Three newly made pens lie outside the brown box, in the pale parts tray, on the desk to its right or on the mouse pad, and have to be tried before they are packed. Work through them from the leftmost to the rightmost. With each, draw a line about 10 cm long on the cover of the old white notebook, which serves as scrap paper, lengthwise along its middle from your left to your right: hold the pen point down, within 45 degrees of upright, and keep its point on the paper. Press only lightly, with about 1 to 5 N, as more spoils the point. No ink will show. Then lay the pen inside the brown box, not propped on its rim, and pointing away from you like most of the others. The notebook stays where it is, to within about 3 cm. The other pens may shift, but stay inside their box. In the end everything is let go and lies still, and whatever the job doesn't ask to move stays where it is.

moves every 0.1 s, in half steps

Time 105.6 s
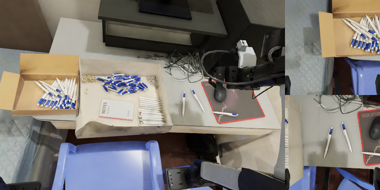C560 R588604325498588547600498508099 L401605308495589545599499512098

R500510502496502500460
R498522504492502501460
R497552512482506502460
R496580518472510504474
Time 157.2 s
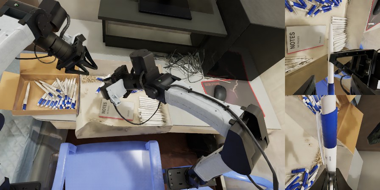C560 R489636332419554524461421547009 L478622337569572496572433517041

L503514494492500499500
L504510496492500497500
L504510496492500497500
L504510496492500499500
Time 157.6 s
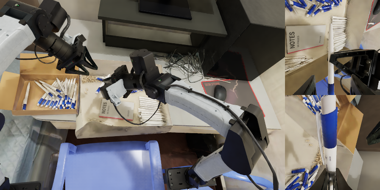C560 R489635332419554524461421547009 L479622336569572495572432517041

L504512496494500499500
L504512496494500499500
L504512496494500499500
L504512496492500499500
L503512494492500499500
L503512494492500499500
L503512494492500499500
L506518499492502499500
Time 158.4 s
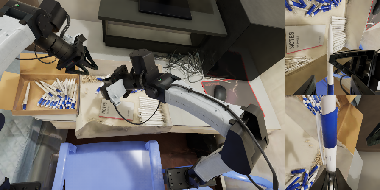C560 R488635332419554524461421547009 L479622336569572495571432518041

L510522503492504501500
L519536516490508501500
L528542526490512503500
L532544525490516503500
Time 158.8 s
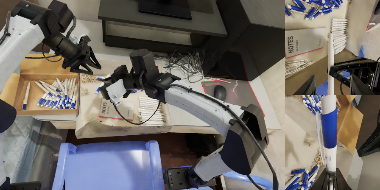C560 R488635332419554524461421547009 L482626341569572492572433517041

L531546515490516503500
L528542502490514503500
L527538492490512503500
L525532484492510501500
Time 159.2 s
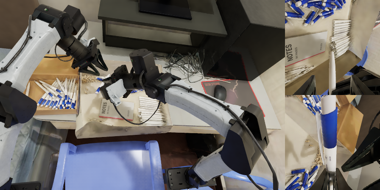C560 R488635332419554524461421547009 L487632343567572486574434515041

L524530480494508501500
L520528480496504500500
L519512484
L517484490510500495500
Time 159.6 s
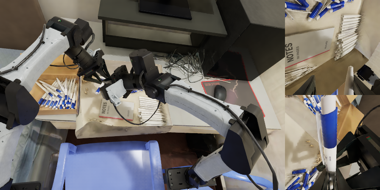C560 R488636332419555523460421548009 L490642340565572478576437518041

L514470497512500495500
L510472499510500495500
L506480497506500497500
L502482496
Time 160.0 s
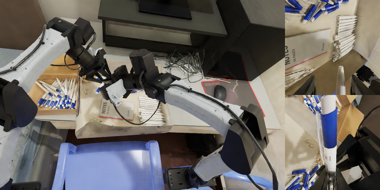C560 R488636332420555523460421548009 L492640340566572481575435516041

L499482494
L499482494504500498460
L499482494504500498460
R500496502 L497480494504500500481
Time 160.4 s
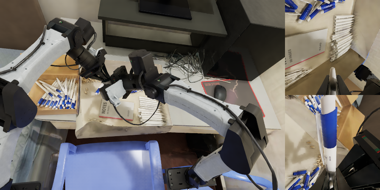C560 R488636331419555522460422547009 L493640340568571481573434516008

R503494506 L492486495502498504493
R503494506 L492486495502498504493
R502494504 L492486495504498504493
R502494504500502502516 L492486495
R502494504500502502516 L492486495
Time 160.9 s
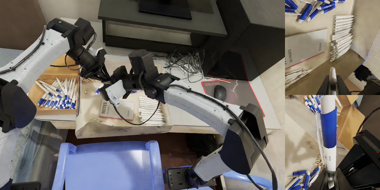C560 R488636331419555522460421547017 L493640340568571481573434516008

R502494504500502502513 L492486497
R502496502 L492486497
R502496502 L494484497
R502496500 L494486497
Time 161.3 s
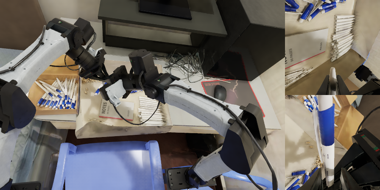C560 R488636331419554522460421547024 L493640340568571481574434516008

R512490499500504500510 L496486498
R522484498500506502510 L496488498
R548478496495516506505 L486482499
R576470496489528511500 L476474500504496504493
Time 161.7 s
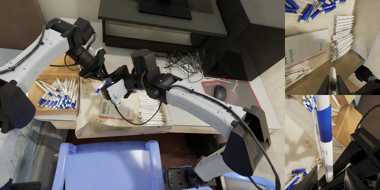C560 R491634331419553524463421548033 L493640340568571481574434516008

R602478497475544514500 L446472505513494511493
R612488498463556517500 L418470507522490518493
R613506502454564520500 L377482513531488531493
R613520504448568523500 L349494521542488543493
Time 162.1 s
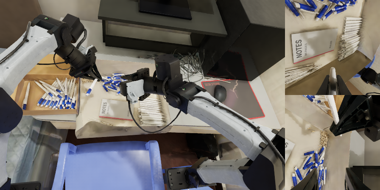C560 R507630331422550537484427566033 L481637339562578489579440516008

R611526505446570525500 L334512526547488554493
R611528505446570525500 L328524527549490560493
R611526503446570527500 L324530531552492564493
R610528501444570527500 L322530533554492566493
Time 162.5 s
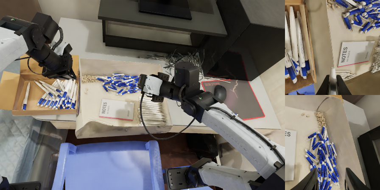C560 R524631332431550551518444581033 L457641338539592508591460512008

R614536494442570527500 L321528537554492568493
R614544490440570527500 L323522539552492568493
R613550486440572525500 L333518542550492566493
R613552484440572525500 L343514542547492562493
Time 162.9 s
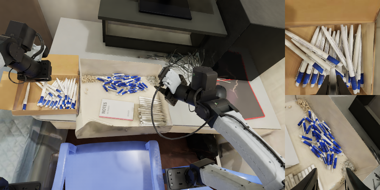C560 R540632333443554561553468578033 L433648339511595528598485510008

R611552484440572527500 L363512540541494555493
R613554482440572527500 L377506539536494551493
R609556479442570527500 L403508536528496542493
R606556477442570529500 L422514531521498534493
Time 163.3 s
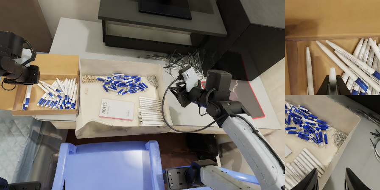C560 R558636334458563565581494558033 L418654341492592539599504512008

R604550477444570529500 L446508527514498525493
R602544477446570531500 L460506522510498517493
R599540480448570531500 L471500517507498513493
R597538480450570530500 L475502512503498510493
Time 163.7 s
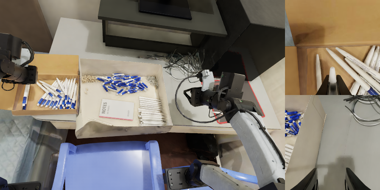C560 R575641334472573562596517524033 L414654343487590543599508512008

R592538478451568532500 L477506508501498510493
R592538476451570532500 L478506506501498508493
R592538474453570532500 L478506506501498508493
R590538472453570532500 L478506506501498508493
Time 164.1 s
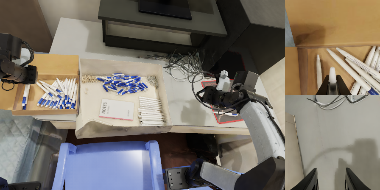C560 R591644334481582554593532484033 L414654343487590543599509512008

R592538470452570530500 L478506506501498508493
R592538470450570530500 L478506506501498508493
R590540468450572530500 L480506506501498508493
R587540466450572530500 L480506506501496508493
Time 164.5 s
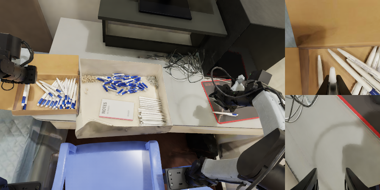C560 R608648334486589543575538446033 L414654343486589543599510512008

R585540463450572530500 L482506506501496506493
R583538463450572530500 L484506503501498506493
R581538461451572532500 L486508503
R575538459451572532500 L486508503
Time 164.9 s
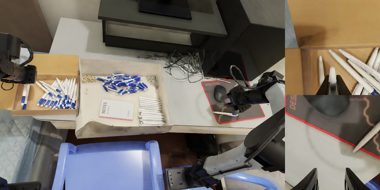C560 R625653335487594531545534417033 L413654343486589543599510512008

R565538456453568532500 L486508503
R552536455454564530500 L486506503
R538534455458556528500 L486508503
R530534455460550527500 L488508503
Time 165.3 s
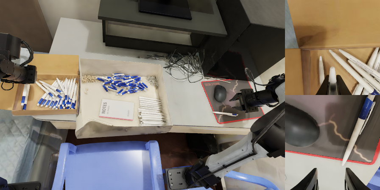C560 R638657334484596522514524404033 L413654343486589544599510512008

R518534456464540525500 L488508503
R511536459466534523500 L488506503
R497532462472524520500 L488508501
R489528465475516516500 L488508503
